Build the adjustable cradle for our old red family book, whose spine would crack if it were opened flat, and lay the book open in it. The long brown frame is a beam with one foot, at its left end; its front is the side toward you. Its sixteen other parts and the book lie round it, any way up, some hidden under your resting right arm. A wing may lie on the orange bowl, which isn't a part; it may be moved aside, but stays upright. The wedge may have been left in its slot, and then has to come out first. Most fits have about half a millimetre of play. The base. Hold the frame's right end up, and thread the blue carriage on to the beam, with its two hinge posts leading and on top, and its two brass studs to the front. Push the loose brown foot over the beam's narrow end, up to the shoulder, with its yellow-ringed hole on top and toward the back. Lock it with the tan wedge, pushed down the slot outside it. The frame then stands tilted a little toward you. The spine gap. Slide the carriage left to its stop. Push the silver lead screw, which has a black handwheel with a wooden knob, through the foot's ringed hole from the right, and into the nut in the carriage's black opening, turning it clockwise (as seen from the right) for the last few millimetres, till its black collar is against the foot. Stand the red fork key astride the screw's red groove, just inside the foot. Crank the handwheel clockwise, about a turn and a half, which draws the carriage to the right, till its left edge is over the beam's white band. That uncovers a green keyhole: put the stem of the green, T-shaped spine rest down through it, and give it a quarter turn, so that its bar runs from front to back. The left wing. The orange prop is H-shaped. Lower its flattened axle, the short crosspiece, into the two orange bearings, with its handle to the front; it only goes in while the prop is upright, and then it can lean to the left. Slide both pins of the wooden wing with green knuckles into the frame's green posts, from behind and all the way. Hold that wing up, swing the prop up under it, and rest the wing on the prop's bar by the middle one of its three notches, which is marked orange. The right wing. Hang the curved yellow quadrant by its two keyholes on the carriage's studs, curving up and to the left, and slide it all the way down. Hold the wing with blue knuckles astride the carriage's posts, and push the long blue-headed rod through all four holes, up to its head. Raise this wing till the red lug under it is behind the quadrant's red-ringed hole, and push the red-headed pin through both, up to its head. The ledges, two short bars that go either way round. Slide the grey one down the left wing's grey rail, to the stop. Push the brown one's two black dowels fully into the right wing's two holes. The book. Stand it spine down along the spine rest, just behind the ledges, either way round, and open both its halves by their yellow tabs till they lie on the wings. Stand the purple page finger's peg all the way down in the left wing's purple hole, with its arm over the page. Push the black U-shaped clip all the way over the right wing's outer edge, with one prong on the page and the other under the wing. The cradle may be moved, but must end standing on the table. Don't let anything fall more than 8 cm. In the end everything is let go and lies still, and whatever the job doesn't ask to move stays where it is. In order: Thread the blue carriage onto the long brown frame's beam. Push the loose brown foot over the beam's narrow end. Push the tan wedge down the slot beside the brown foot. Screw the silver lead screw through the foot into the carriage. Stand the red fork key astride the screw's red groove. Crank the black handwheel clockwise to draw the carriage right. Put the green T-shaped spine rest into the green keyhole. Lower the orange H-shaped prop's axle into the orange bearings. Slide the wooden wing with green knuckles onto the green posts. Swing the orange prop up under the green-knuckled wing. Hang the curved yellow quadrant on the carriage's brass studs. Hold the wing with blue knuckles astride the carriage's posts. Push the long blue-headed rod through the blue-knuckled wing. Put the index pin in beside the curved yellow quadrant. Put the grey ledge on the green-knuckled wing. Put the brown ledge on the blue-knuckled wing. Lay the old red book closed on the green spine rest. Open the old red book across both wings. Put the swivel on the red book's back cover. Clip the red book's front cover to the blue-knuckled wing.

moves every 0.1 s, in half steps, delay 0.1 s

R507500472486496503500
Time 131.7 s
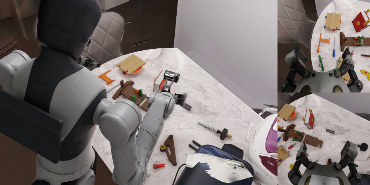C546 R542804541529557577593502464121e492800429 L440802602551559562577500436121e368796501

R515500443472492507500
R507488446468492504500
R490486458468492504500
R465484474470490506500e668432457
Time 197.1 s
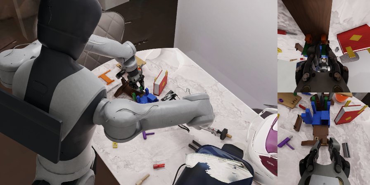C546 R535833546444550566568482571029e553738459 L504836577534593487570484570013e420735559

R498504504506502506490 L496502506
R498504504 L496502506
R496504504 L498502504
R496506506 L498502504
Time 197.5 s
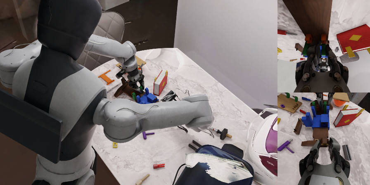C546 R534833547443544569570483569029e552740459 L504836577534593487570484570013e420735559

R494506506 L496502502
R496506506 L496502504
R498506504 L496502504
R500506502 L496502504
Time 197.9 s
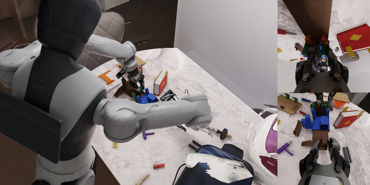C546 R532833549442544569570482569029e552741460 L504836577534593487570484570013e421735559

R504506498 L496502504
R506506498 L496502504
R506506498 L496502506
R506506496 L496502504
R506506496 L496502504
R506506496 L496502504
R508506496 L496502504
R508506496 L496502504
R508506496 L496502504
R508506496 L496502504
R508506496 L496502504
R508506496 L496502504
R508506496 L496502504
R506504498 L498502504
R506504498 L498502504
R506504498
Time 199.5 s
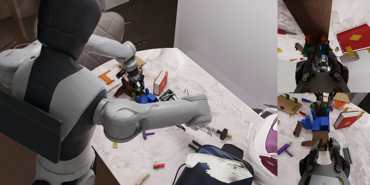C546 R531833549442544569570482570029e552741461 L504836577534593487570484570013e420735559

R506504498
R506504498
R506504498
R506504498
R504504498
R502502498
R500500498
L504498494
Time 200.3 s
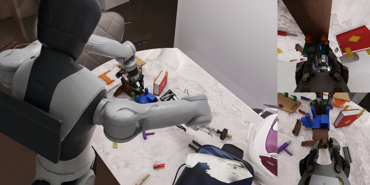C546 R532834549443545569570482569029e552741461 L504836578533594488570484570013e420735559

R496498500 L504498494
R496498500 L502498494
R496498500 L502498494
R496496502 L504498496
R496496502 L504498496
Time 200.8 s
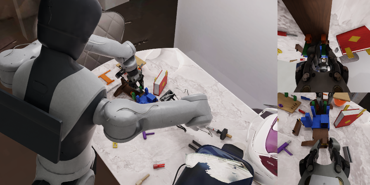C546 R532834549443545569570482569029e552741461 L504836578533594488570484570013e420735559

R498496502 L504498494
R496496502 L504498494
R498498500 L504498494
R500500500 L504498494
L504498494
L504498494
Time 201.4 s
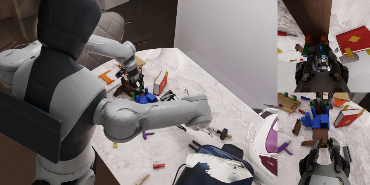C546 R533834548443545569570482569029e552741461 L504836578533594488570484570013e420735559

L504498494
L504498494
L504498496
L502498496
L502498498
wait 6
R498498502504502506490
R494496502511502509490
R494498502506500506490
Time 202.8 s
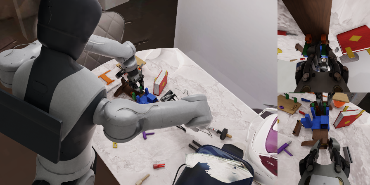C546 R532834549442542570571482569029e552742461 L504836577533593487570485570013e420735559

R494498504
R492498504
R490498503
R490500505
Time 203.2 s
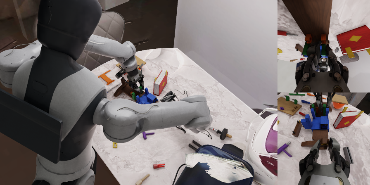C546 R532834549442540571571482568029e551743461 L504836577533593487570485570013e420735559

R492500506
R492498506
R492498504
R494498502
